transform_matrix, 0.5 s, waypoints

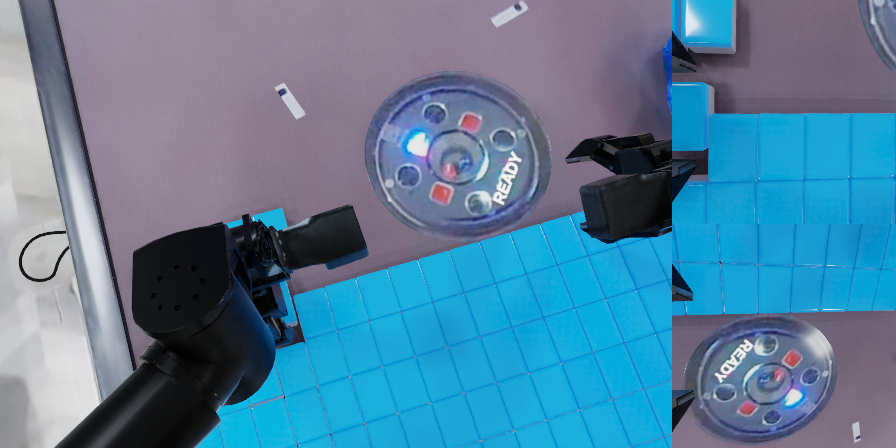R 407 -275 100, 37 34 -86, 92 0 39, 65. L 390 78 29, 1 -18 -98, -100 -4 0, 66. Camera 158 64 925, 32 -8 -94, -25 -97 0
right matrix: -0.133 0.919 0.370 0.407 0.939 -0.002 0.343 -0.275 0.316 0.393 -0.863 0.100; gripper: 0.065
left matrix: 0.037 -0.999 0.007 0.390 -0.983 -0.037 -0.178 0.078 0.178 0.000 -0.984 0.029; gripper: 0.066

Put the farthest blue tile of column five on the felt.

right matrix: -0.132 0.919 0.371 0.407 0.940 -0.002 0.341 -0.275 0.314 0.394 -0.864 0.100; gripper: 0.066
left matrix: 0.036 -0.999 0.014 0.390 -0.983 -0.038 -0.181 0.078 0.181 -0.007 -0.983 0.022; gripper: 0.038
